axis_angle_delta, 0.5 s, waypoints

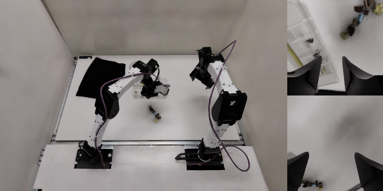R 388 -316 166, 29 -29 -91, -70 -71 1, 86. L 342 -17 111, -10 -40 -91, -92 38 -6, 41. Camera -183 23 954, 52 1 -85, 0 -100 -1

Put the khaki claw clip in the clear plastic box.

right position: 0.0 0.0 0.0; rotation: -0.77 0.34 0.54 0.4; gripper: 8.6
left position: -3.4 0.4 -4.2; rotation: 0.30 0.25 -0.92 12.4; gripper: 4.2
